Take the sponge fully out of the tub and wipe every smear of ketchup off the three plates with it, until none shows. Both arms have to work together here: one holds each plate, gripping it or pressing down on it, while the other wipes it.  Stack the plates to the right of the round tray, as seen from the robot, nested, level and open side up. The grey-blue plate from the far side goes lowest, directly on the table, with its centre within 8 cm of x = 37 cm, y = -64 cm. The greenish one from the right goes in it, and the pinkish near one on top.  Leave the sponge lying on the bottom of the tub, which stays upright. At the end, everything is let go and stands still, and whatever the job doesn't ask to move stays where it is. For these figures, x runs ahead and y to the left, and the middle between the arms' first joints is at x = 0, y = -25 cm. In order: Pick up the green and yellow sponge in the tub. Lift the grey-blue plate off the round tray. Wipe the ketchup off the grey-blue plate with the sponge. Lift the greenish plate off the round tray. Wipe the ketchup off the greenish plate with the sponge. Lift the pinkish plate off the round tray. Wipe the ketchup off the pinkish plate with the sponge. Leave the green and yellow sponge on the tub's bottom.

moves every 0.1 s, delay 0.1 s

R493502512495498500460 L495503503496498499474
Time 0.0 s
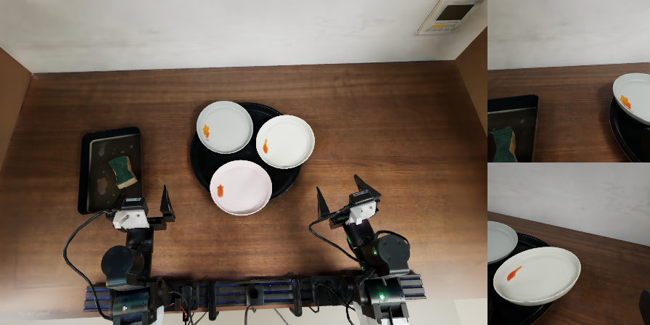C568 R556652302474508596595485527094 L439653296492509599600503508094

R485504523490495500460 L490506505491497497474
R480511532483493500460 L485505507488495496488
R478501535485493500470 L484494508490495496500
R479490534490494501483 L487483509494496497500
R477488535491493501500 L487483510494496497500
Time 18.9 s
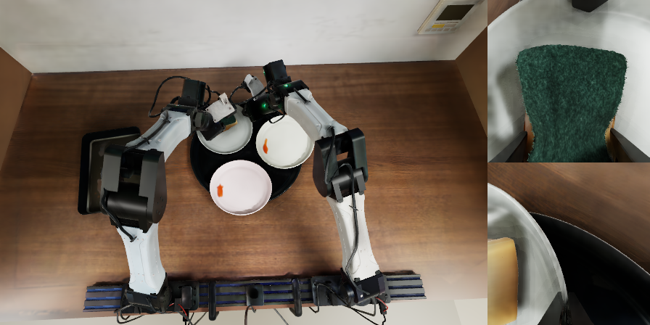C568 R499692374441577523571536561003 L478690362534585541558515420049

L497509469496497502490
L503510469495497503490
L496508481496497503490
L489506490495497503490
L487504501496497502490
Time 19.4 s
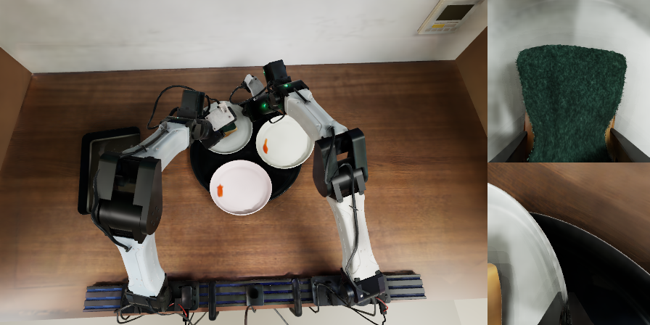C568 R499692374441577523571536561003 L478691356534584543558517420049

L489503509496497502490
L491490509497497502490
L491478507498497502490
L491464506500497502490
L492450508503497501490
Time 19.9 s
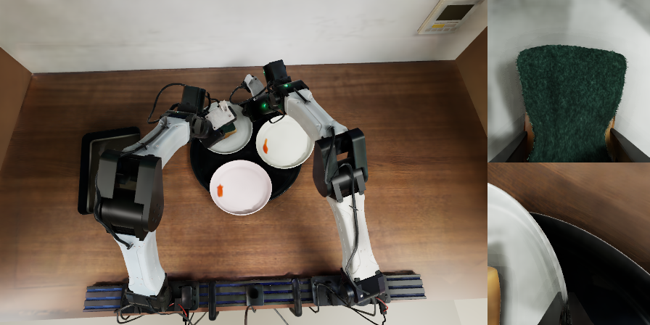C568 R499692374441577523571536561003 L478691354533588535558510419049

L494444513507497500490
L490433513510497499490
L484422511512497499490
L486428514513498498490
L487431516514498498490
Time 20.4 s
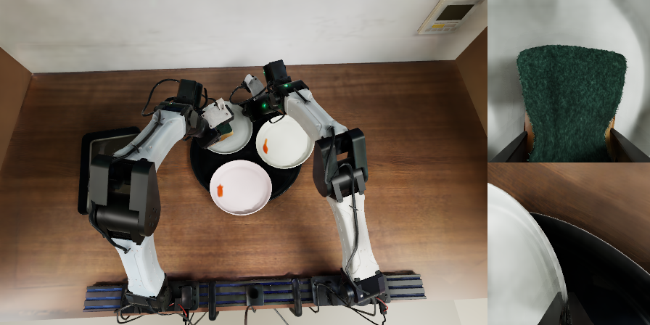C568 R499692374441577523571536561003 L475684350530591529559506419049

L481438507512499498490
L473439499510499498490
L471437498511499498490
L470439494511500497490
L471443491510501497490
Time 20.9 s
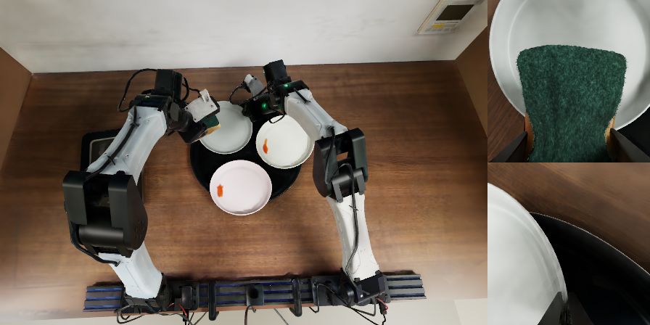C568 R499692374441577523571536561003 L465672349529590533561509421049

L473449489509502497490
L483458493508502498490
L494466497508502498490
L501471499507502498490
L501472500507501498490
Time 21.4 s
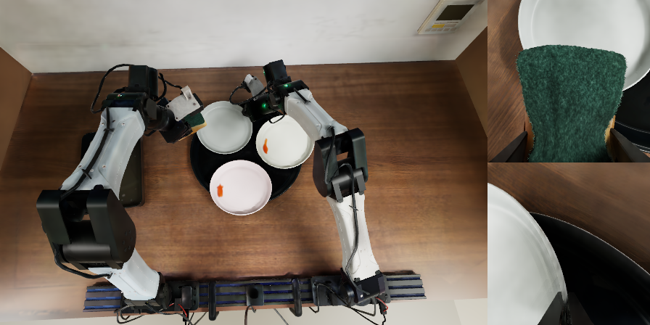C568 R499692374441577523570536561003 L457665346529589534560511421049

L501472500507500498490
L501472500507500498490
L501472500507500498490
L501472500507500498490
L501472500507500498490
L501472500507500498490
L500475500506500498490
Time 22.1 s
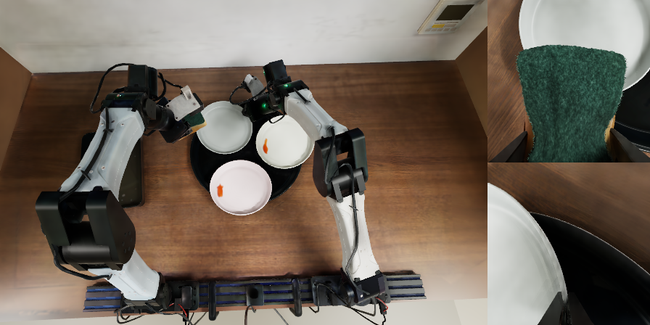C568 R499692374441577523570536561003 L457663346530589536560512421049

L500484500504500498490
R499485499 L499493500
R498471499 L498497501
R501456500 L498498501
R501443503504501501497 L498498501
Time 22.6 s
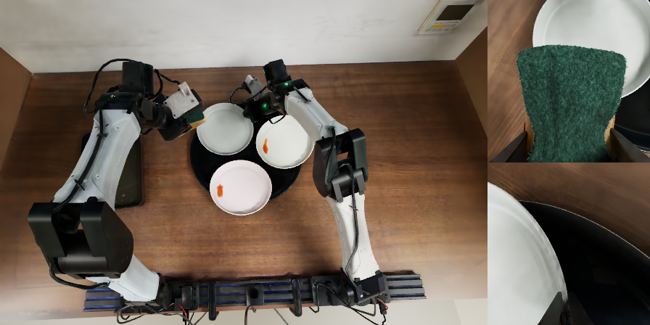C568 R500691372443580519572537559003 L458658346531586539560514421049

R501434504506500503497 L498498501
R513436504508501504497 L498498501
R523442502508501505497 L498498501
R535454496506502504497 L498498501
R542469493503502503497 L498498501
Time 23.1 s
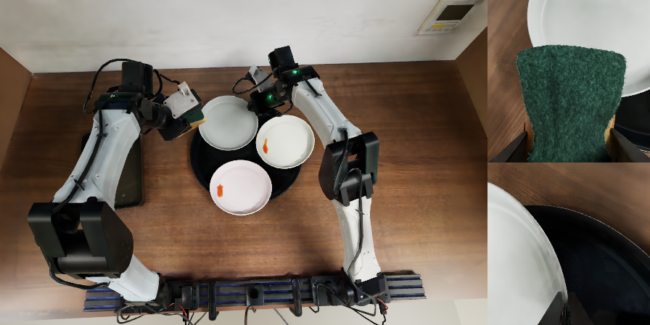C568 R505678370445581521574535557003 L458658346531586539560514421049

R541480491502501503497 L499498501
R538483490502500503497 L500498501
R522481492503499504497
R522478493504499505497
R525477492504499505497 L500498501
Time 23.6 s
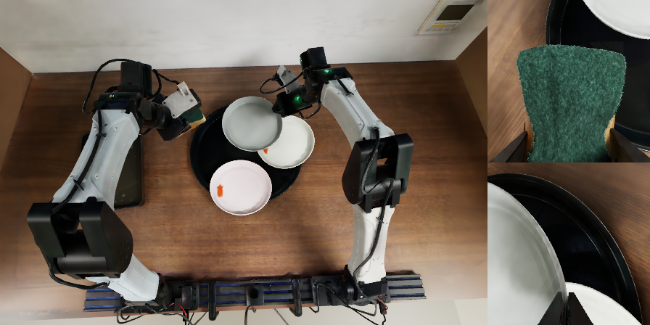C568 R524677367449583522579535551003 L457658346531586539560514421049

R532477490504499505497
R524478494504499505497
R524479493504499504497 L500498501
R526481489503498504497 L500498501
R530481486502498504497
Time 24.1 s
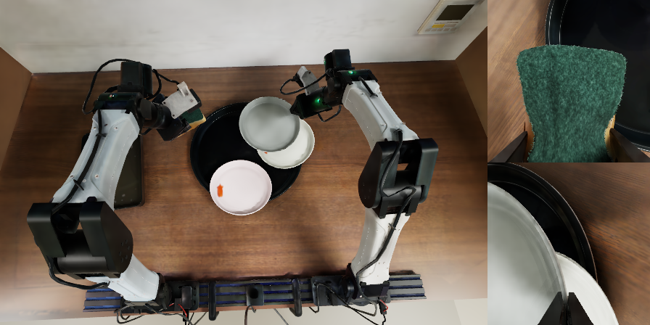C568 R537675365450583524581534548003 L457658346531586539560514421049

R523481491503499505497 L500498501
R524481492504499505497
R525481490503499505497
R530482488503499504497
R522482492504499504497
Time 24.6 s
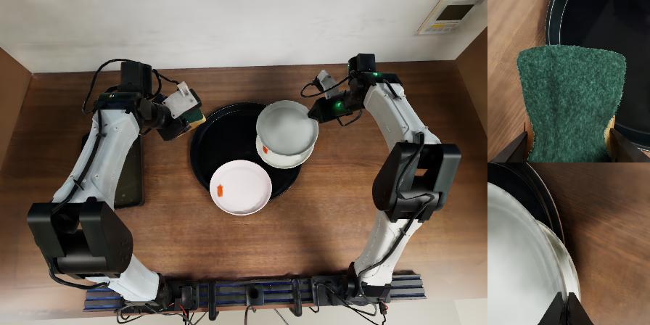C568 R551675361452584524582534545003 L457658346531586539560514421049

R523482492504499504497
R525482490503499504497
R530482488503499504497
R523483493504499504497
R523482494505499504497
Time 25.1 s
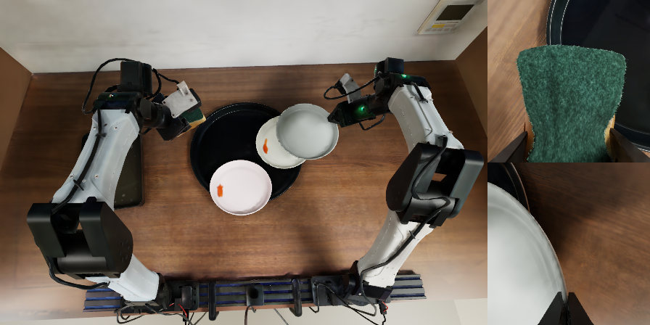C568 R566674357454585524585534541003 L457658346531586540560514421049

R525482493505499504497
R530481492505499504497
R524481496506499504497
R525480499507499503497
R527479500507499503497
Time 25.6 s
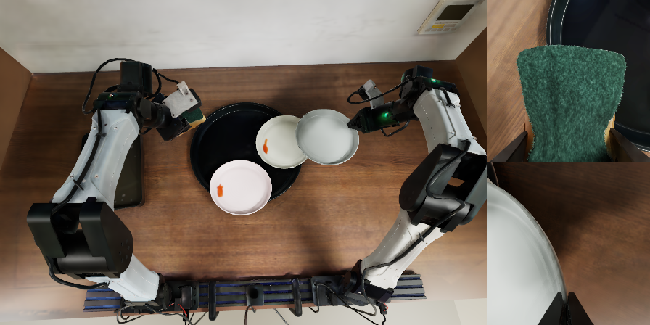C568 R580675352454586523586535537003 L457658346531586540560514421049

R532480499506500503497
R525484502506500503497
R526489501505500503497
R528494499504500503497
R533496498503500503497
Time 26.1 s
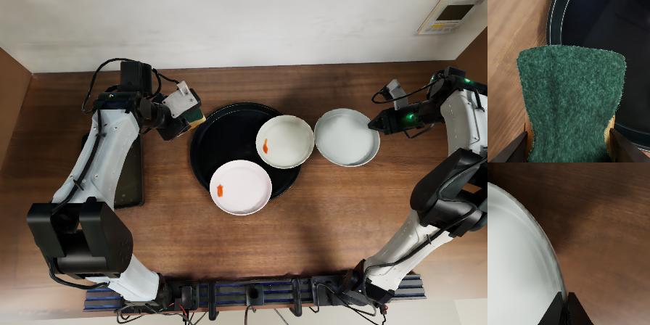C568 R593670349456586526587534535003 L457658346531586540560514421049

R526498500503500503497
R527498500503500502497
R530498499503500502497
R536499498503500502497
R529500500503500502497
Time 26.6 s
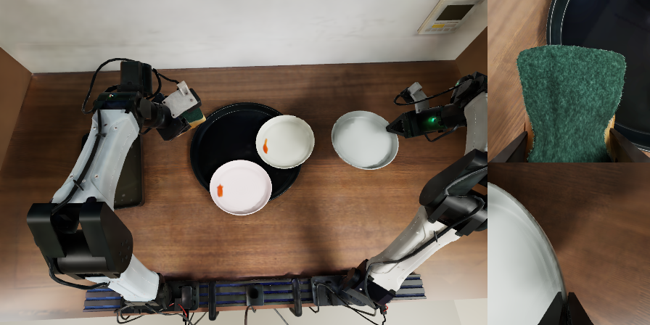C568 R606669346457586526588534532003 L457658346531586540560514421049

R525512500503500501497
R523521500
R523528499502500502497
R517537500
R509538500
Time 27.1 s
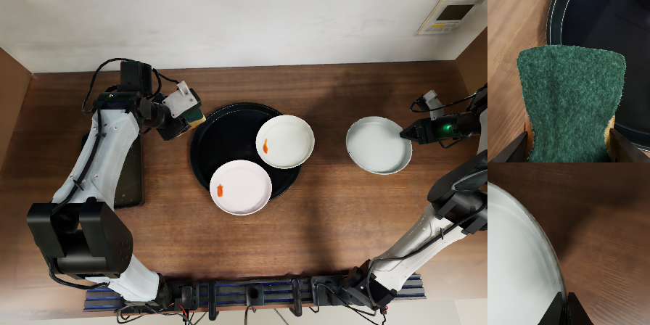C568 R617675344458586528589533531003 L457658346531586540560514421049

R498537499500499504497
R494527499499498504497
R494524500499499504497
R496522501501499504497
R495523500500499504497
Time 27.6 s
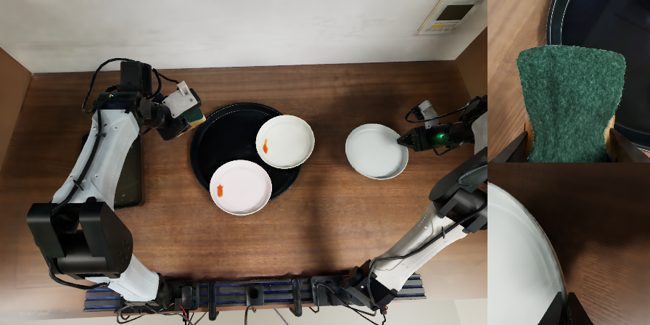C568 R620685344459587529590532530003 L457658346531586540560514421049

R494520499500499504497
R494518500500499504497
R494516500500499504497
R495516501500499504497
R494518500500499504497
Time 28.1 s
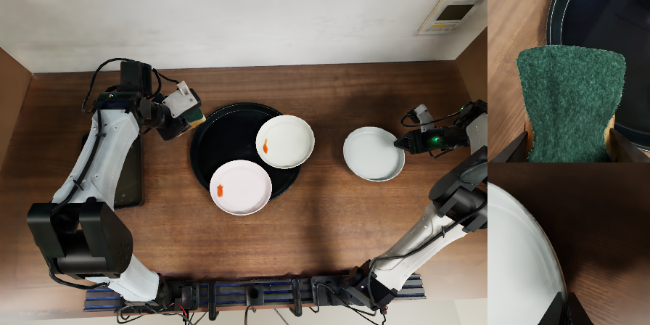C568 R620690344459587528590532531003 L457658346531586540560514421049

R494518500500499504497
R494516500500499504497
R494513500500499504497
R494511500500499504497
R494509500500499504497
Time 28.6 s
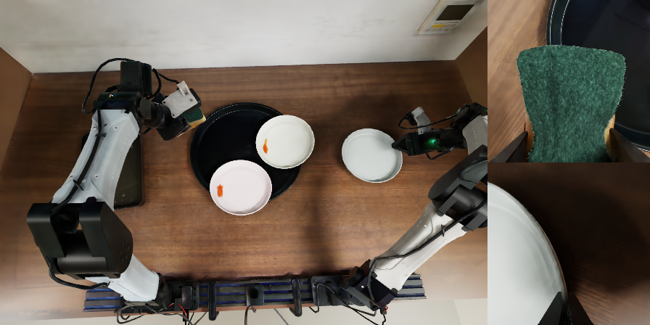C568 R620693344459587528590532531003 L457658346531586540560514421049

R495509500500499504497
R495509500501499504497
R495509500501499504497
R494508500501499504497
R495507501500500504497
R495507501501500504497
R495507501501500504497
R495507501500500504497
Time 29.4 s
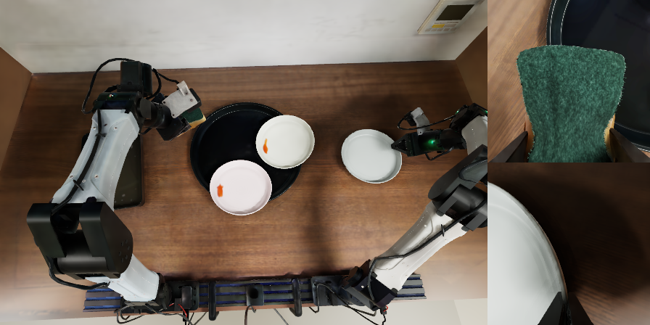C568 R620693343459587528589532531003 L457658346531586540560514421049

R495506501500500504497
R495506501501500504497
R495506501501500504497
R495506501500500504497
R495506501500500504497
R495506501501500504497
R495506502501500504497
R495506501500500504497
R495506501501500504497
R495506501501500504497
R495506501500500504497
R495506501500500504497
R495506501501500504497
R495506502501500504497
R495506501500500504517
R495506501500500504517
R495506501501500504512
